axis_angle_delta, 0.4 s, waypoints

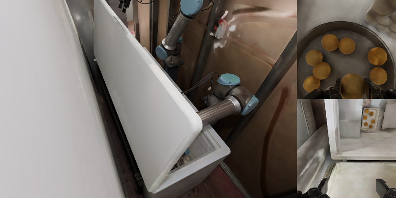R 357 -537 1035, 48 -3 -88, 6 100 0, 88. L 441 384 99, -1 0 -100, -43 90 0, 45. Camera 769 695 1471, -31 -59 -75, -89 46 0

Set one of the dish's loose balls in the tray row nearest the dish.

left position: 0.2 -0.1 0.6; rotation: -0.31 -0.95 0.00 0.3; gripper: 0.4
